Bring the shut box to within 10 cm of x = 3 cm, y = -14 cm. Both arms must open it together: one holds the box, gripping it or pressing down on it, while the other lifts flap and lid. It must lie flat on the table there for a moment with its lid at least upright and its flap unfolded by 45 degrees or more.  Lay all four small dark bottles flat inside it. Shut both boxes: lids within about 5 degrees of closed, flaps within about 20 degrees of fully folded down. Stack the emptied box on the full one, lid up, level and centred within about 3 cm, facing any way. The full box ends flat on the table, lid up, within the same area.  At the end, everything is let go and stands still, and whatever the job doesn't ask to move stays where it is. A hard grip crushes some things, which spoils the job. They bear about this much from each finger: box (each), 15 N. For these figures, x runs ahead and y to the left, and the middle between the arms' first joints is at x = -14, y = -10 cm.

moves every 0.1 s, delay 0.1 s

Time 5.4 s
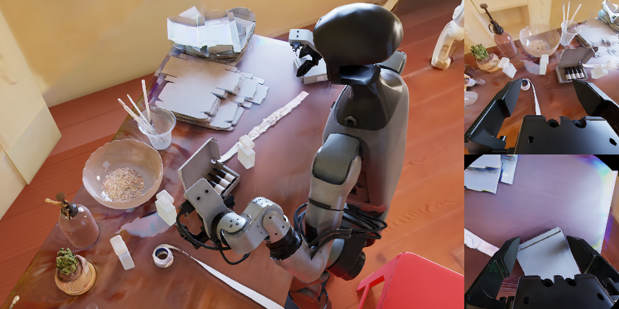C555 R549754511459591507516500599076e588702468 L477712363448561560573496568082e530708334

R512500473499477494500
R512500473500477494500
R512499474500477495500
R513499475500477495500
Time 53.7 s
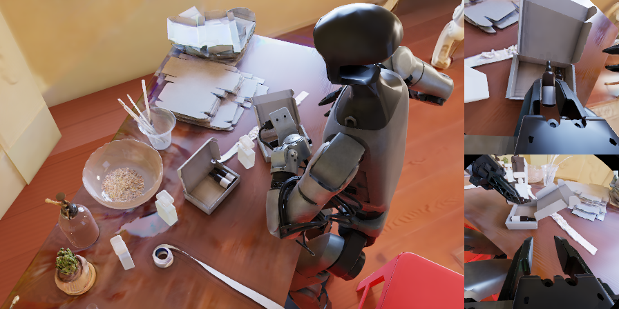C555 R559746460411538475473501596034e617701440 L532748438496570572592475529020e524721362

L502502507500502499500
L502502508
L502501506
L503501503
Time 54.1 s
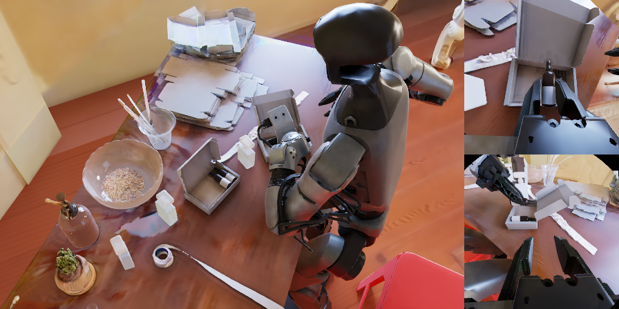C555 R559746460411538475473501596034e617701440 L532749440497570572592474529020e523721364

L503500502
L503499502
L503500501
L503500501
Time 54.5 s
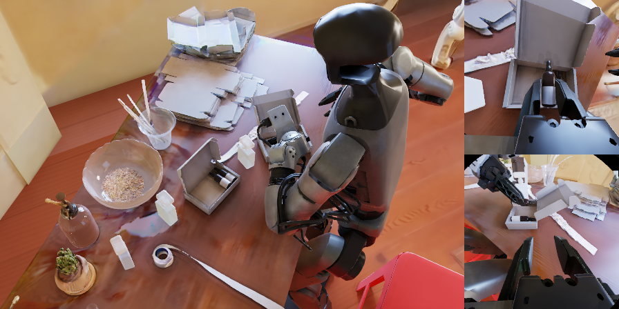C555 R559746460411538475473501596034e617701440 L532749440497570571592474529020e523721365

L503499501
hold
hold
hold
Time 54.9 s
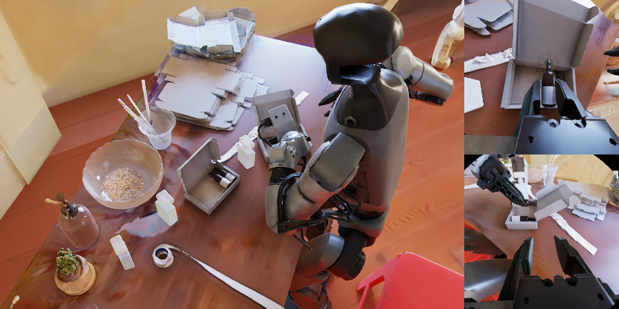C555 R559746460411538475473501596034e617701440 L532749440498570572592474528020e523721365

L501506500
L501513499501501500500
L501517499
L502518499
L505514500
